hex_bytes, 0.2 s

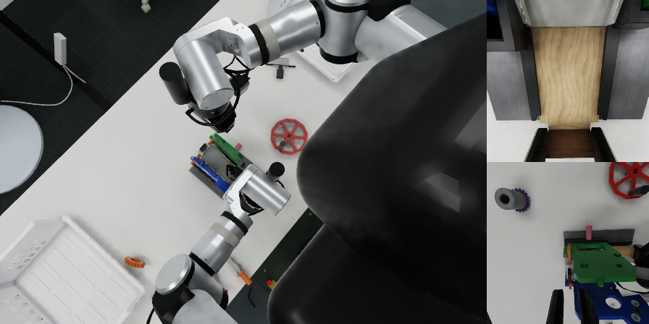R -77 694 247, -1 100 1, 77 1 -64, 17. L 44 903 65, -1 100 0, 65 0 76, 44. Camera 932, 0 98 19, 100 0 0

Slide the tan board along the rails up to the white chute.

800800800800800800D217FD800807800800800616
